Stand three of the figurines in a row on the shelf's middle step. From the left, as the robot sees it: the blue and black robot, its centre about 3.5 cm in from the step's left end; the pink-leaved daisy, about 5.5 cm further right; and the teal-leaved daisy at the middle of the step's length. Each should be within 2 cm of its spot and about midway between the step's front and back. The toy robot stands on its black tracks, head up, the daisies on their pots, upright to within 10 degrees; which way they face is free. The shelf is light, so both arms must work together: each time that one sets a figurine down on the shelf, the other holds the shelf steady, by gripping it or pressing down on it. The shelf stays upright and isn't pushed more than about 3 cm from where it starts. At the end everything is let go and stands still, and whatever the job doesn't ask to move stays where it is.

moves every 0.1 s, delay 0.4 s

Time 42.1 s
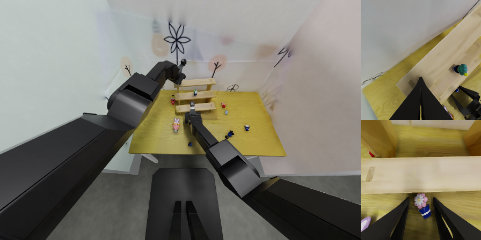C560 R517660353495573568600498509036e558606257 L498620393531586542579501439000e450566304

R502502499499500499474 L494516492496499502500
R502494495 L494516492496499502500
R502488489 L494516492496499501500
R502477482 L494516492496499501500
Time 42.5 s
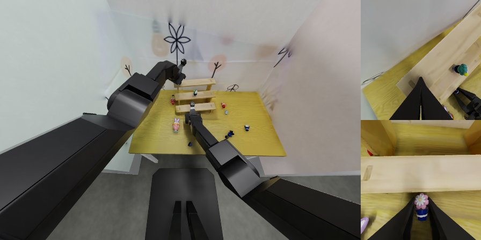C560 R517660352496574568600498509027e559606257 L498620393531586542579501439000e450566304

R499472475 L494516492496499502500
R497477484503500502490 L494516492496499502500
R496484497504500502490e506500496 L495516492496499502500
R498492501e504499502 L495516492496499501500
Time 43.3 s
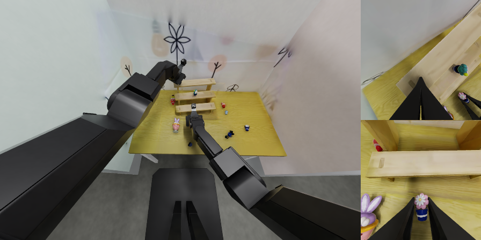C560 R518655343497575566600497509027e562608250 L498620393531586541579501439000e450565304

R499495502 L494516492496499501500
R500498501 L495516492497499501500
L495516492496499501500
L495516491496499501500
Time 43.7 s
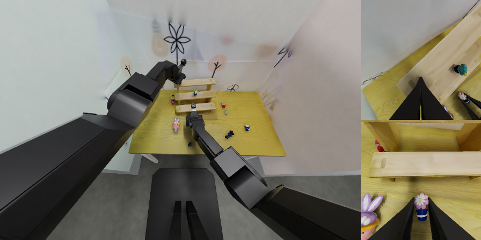C560 R518653344496574567600497509027e563608250 L498620393531586541579501439000e450565304

R507500486500505500490 L495516492496499501500
R514501473500511500490 L495516492497499501500
R516505454499515501490 L494516492496499501500
R519513441497518501490 L495516492496499501500
R513514453498516502490 L495516492496499501500
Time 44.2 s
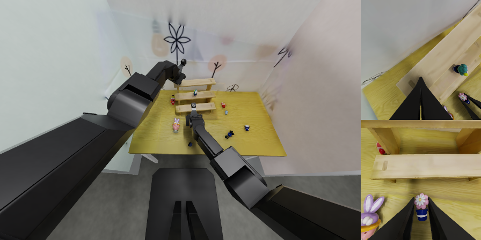C560 R519651345499573569600497505027e563608247 L498620393531586541579501439000e450565304

R507514469499512503490 L494516492496499502500
R505514492500507502490e497500497 L495516492496499501500
R505517503e503499510 L495516492497499501500
R502516506 L495516492496499501500
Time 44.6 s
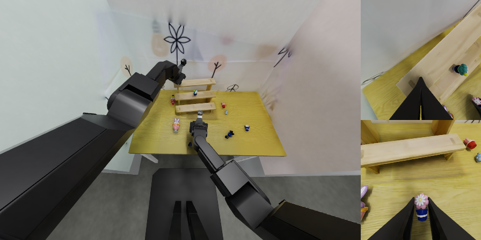C560 R528655327514573566598496483027e562610236 L498620393531586541579501439000e450565304

R504514503497499498490 L495516492496499501500
R503513498497499498490 L495516491496499501500
R503512497 L495516492497499501500
R503510497498500499524 L495516492497499501500
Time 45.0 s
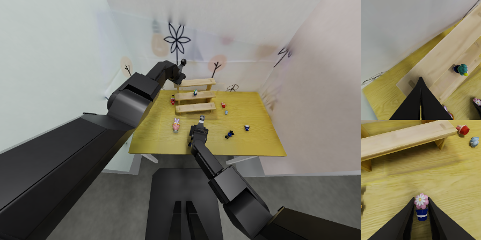C560 R529657328517572567597500476027e560611233 L498620393531586541579501439000e450565304

R502508497498500500524e504499504 L495516491496499501500
R502507497498500499522e504499504 L495516492496499501500
R503505498498499498505 L495516492497499501500
R501506497 L495516491496499501500
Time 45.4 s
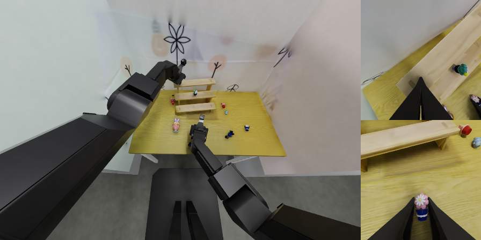C560 R529659328517572567597499476028e560611235 L498620393531586541579501439000e450565304

R501505497 L495516491496499501500
R501503498 L495516492497499501500
R499496494 L495516492497499501500
R498489489 L495516492496499501500
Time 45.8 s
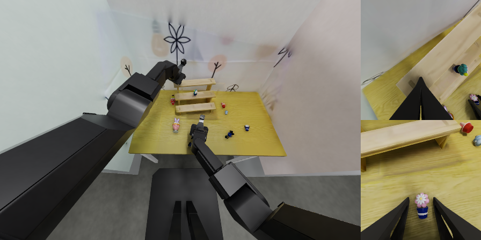C560 R530660328517573566597499476049e561611236 L498620393531586541579501439000e450565304

R494478482 L495516491496499501500
R490471476 L494516492496499501500
R491480483502499503500 L495516492497499501500
R494489494502500503500 L495516492497499502500
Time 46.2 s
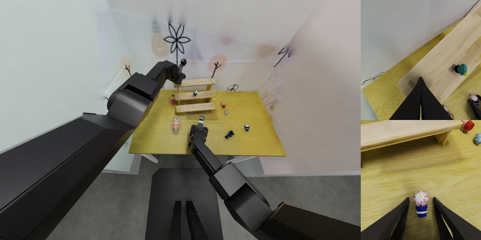C560 R530660327519574565597496477049e562611235 L498620393531586541579501439000e450565304

R500495499 L495516492496499501500
R499496499 L495516491496499501500
R499496500 L495516491496499501500
R499495500e503499502 L495516492497499501500
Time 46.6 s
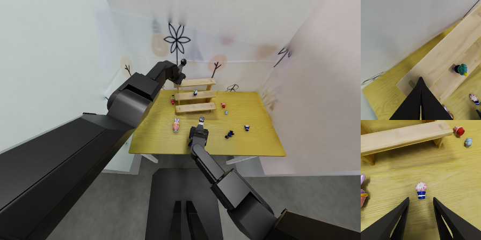C560 R528654321518574565597497477049e563611231 L498620393531586541579501439000e450565304

R499497499 L495516492497499501500
R498498500 L495516491496499501500
L495516491496499501500
L495516492497499501500
L495516492497499501500
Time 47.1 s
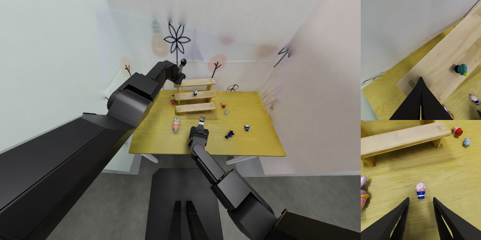C560 R528653320518573565597497476049e563611231 L498620393531586541579501439000e450565304

R501497500494495502500 L495516492497499501500
R504494501488490504500 L495516491496499501500
R512485513485486504500 L495516491496499501500
R513480521481484505500 L495516492497499501500
R510480527481484504500 L495516492497499501500
